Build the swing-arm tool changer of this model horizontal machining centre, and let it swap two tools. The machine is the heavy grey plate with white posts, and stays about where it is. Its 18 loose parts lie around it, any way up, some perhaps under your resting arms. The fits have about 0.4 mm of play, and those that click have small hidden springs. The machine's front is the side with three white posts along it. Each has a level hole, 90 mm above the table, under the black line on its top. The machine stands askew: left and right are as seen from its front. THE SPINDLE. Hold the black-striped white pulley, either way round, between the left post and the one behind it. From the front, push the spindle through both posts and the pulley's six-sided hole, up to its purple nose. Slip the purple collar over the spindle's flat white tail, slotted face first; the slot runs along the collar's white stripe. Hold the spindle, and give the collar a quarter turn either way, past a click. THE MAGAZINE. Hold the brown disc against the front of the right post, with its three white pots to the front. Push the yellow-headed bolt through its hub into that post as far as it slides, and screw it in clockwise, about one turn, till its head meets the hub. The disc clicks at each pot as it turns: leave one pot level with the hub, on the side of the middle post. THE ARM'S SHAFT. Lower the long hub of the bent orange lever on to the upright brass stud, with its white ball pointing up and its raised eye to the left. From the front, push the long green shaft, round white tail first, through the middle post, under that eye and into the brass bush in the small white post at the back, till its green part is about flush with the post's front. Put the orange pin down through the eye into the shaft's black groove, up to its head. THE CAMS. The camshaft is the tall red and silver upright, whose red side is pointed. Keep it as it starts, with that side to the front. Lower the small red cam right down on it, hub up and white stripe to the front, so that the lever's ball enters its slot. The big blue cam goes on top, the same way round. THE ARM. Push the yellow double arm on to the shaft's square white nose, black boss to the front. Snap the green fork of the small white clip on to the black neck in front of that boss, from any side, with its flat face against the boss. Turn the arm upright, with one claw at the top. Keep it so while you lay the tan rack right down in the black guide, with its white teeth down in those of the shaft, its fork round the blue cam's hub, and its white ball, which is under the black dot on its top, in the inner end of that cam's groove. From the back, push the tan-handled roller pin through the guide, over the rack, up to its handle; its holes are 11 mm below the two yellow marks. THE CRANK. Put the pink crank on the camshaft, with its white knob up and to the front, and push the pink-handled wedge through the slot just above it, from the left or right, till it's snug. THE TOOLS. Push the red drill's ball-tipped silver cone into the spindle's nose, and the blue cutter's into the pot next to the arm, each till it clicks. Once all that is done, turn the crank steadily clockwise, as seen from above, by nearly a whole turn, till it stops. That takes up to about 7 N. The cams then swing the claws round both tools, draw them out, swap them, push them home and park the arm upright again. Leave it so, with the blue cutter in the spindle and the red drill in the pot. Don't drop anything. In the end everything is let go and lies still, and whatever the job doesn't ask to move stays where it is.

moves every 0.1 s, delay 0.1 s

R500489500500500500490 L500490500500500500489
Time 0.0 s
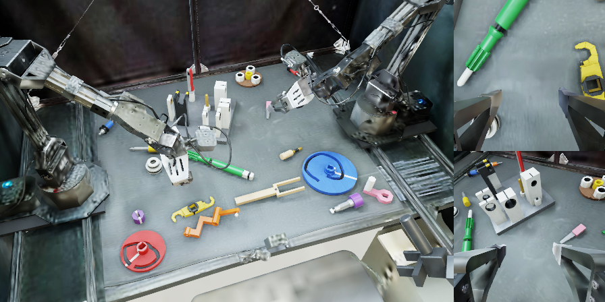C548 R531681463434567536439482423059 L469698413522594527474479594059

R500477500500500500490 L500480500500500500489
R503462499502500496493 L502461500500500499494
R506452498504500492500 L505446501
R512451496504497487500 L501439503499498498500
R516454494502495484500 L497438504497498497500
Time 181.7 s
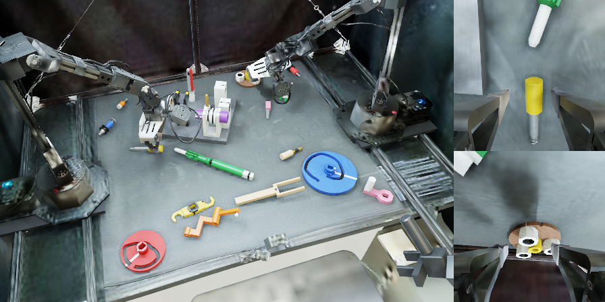C548 R525703528476581554590498543056 L445710448509600499509500600046

L500507499
L500505499
L500505499
L500505499
L500505499
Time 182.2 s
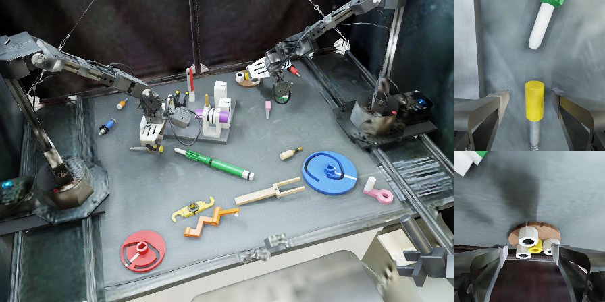C548 R525703528476581554590498543056 L445713448509600499509500600046

L500503499
L500502499
hold
hold
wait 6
L500500500501500500460
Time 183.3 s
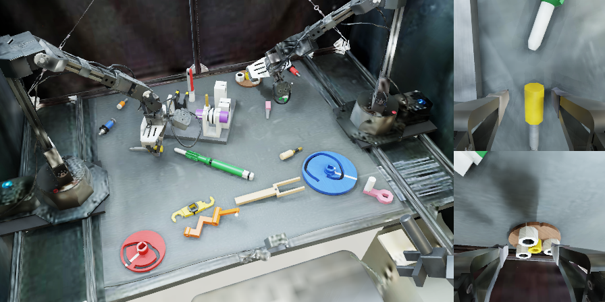C548 R525703528476581554590498543056 L445714448509600499509500600046

L500500500501500500460
L500499500501500500468
L500499500500499500482
L500499500500499499482
L500499500500499499482
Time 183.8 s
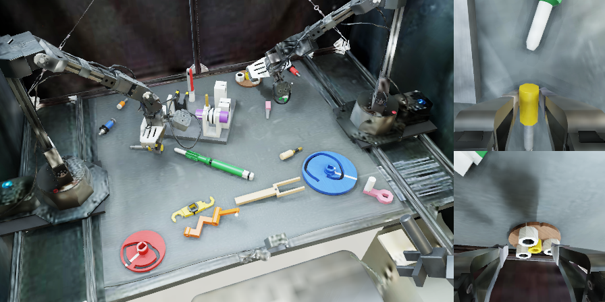C548 R525703528476581554590498543056 L445714448509600500510499600019

hold
hold
hold
hold
hold
L500493500
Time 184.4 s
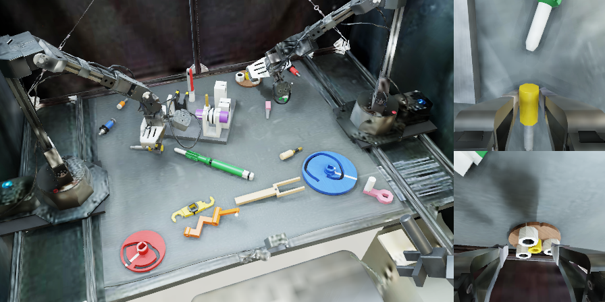C548 R525703528476581554590498543056 L445714448509600500509500600019

L500487501
L501476501
L503467503
L504469504
L504475504
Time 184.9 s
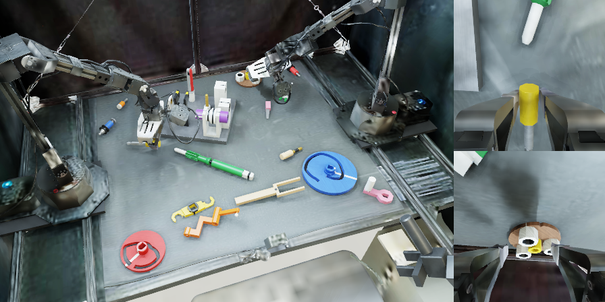C548 R525703528476581554590498543056 L444705446508600498510501600019

L504482504
L505485505
L505489505
L504491505
L504493505
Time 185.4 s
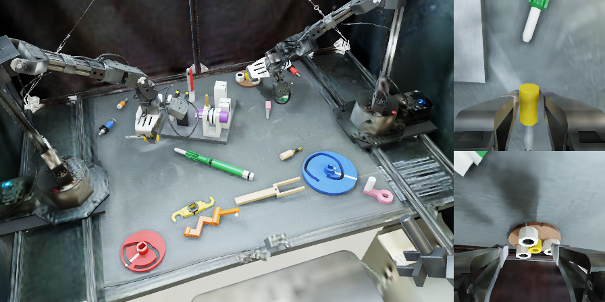C548 R525703528476581554590498543056 L444701446508600498510501600019

L505494505
L505495504
L505495504
L505495505
L504495505
L504495505
L505495505
L504495505
L505495505
L504495505
L505495505
L505495505
L504496504
L504496504
L505495505
L505495505
L504496505
L504496505
L504496505
L504496504
L504496504
L504496504
L504496503
L504496503
L503497503
L503497503
R499505502 L503497503
R498510504500500501500 L503497503
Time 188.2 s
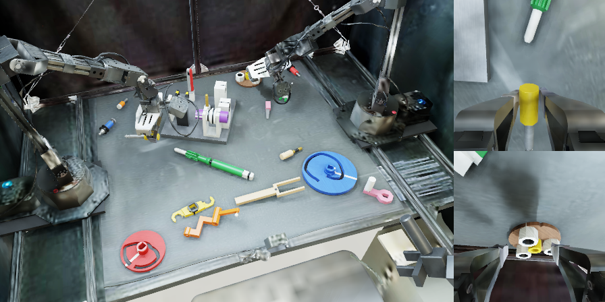C548 R525704528476581554590498543056 L444701447508600499510500600019

R497512506 L503497503
R498512506 L503497503
R498510506 L503497503
R498509505 L503497503
R498506505 L502498502
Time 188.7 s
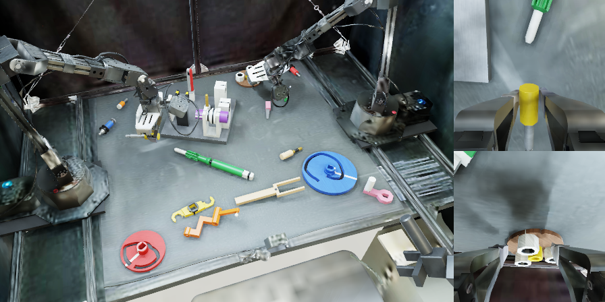C548 R525709529476581553590499543056 L445700447509600499509500600019

R497504505 L501499501
R496504506
R496503505
R496501506
R495499505
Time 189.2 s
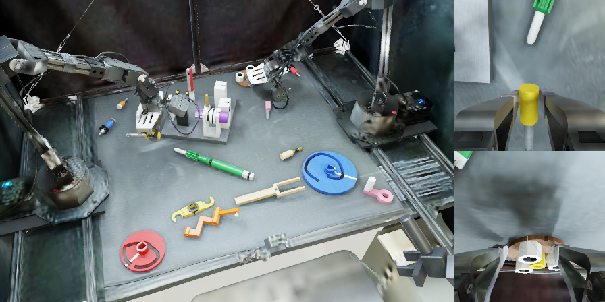C548 R524711531476581553590498543056 L445700447509600500509500600019

R496499504
R497499503
R497499503
R497499503
R497499503
R497499503
R497499503
R498499503
R499499502
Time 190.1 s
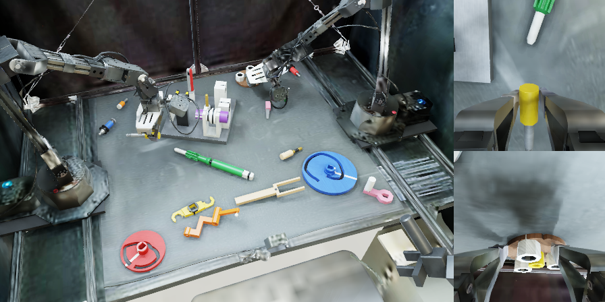C548 R524711531476581554590499543056 L445700447509600500509500600019

hold
R499499500500500501460
R499499500500500501460
R500499500500500500460
R500499500500500500471
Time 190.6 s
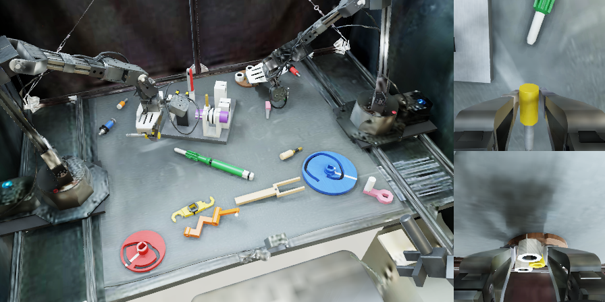C548 R523711532475581554591500542031 L445700447509600500509500600019

R500499500500500500471
R500499500500500500471
hold
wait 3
R500493500
R500487500
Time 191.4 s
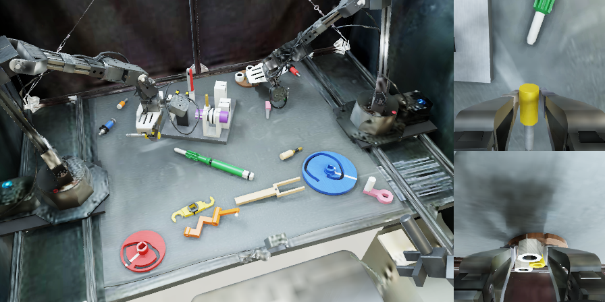C548 R524711531476581553590499543031 L445700447509600500509500600019

R499476500
R497465501
R496466501
R496471501
R496480500
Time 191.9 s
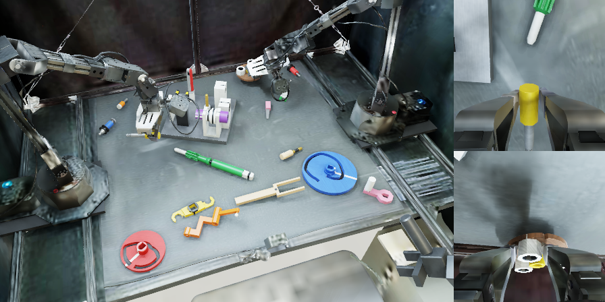C548 R525702531477582553591498542031 L445700447509600500509500600019

R496483501
R496487501
R496488501
R496490501
R496491501
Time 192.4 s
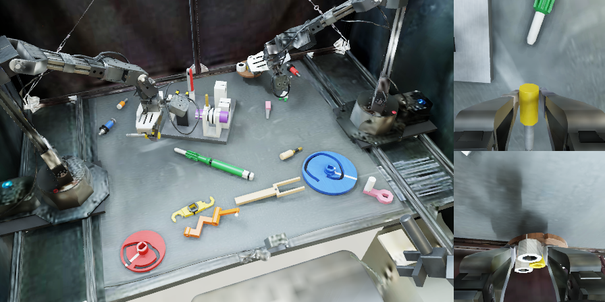C548 R525700531477582552591499542030 L445700447509600500509500600019

R495492501
R495492501
R495492501
R495492501
R495492501
R495492501
R496493501
R496493501
R497495501
R497495501
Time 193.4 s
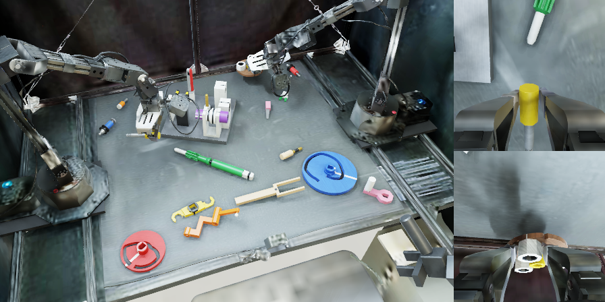C548 R524699531477582553591499542030 L445700447509600500509500600019

R497495501
R497496500
R498497500
hold
hold
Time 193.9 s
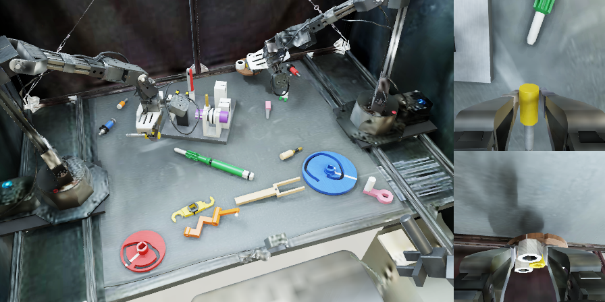C548 R524698531476581553591499542030 L445700447509600500509500600019

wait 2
R499499498498503501490
R499499496495506501490
R498498495492512502490
R498498493489516502490
R498500491487518502490
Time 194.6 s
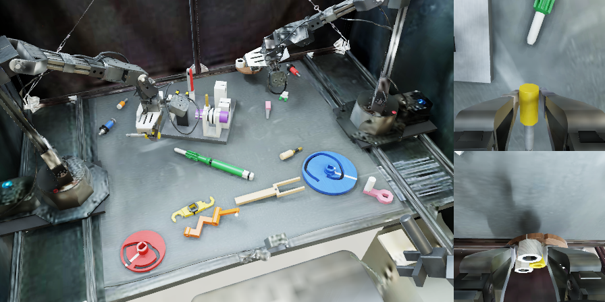C548 R523696530481585548596506528030 L445700447509600500509499600019

R497502488485517502490
R497502487485517502490
R497501488485518503490
R497502489485518502490
R498502489485519502490
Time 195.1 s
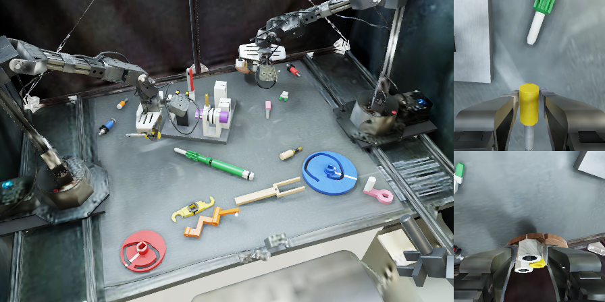C548 R521695525486593535599513505030 L445700447509600500509499600019

R498501490485519502490
R498501489484519503490
R497501490484519503490
R496500490485520503490
R497500489485520502490
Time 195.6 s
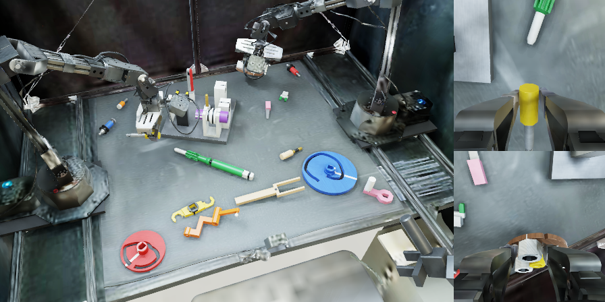C548 R520694521489598517596515476030 L445700447509600500509499600019

R497500489484519502490
R496500489484519502490
R496500490484519503490
R496500489484519503490
R496499489484519503490
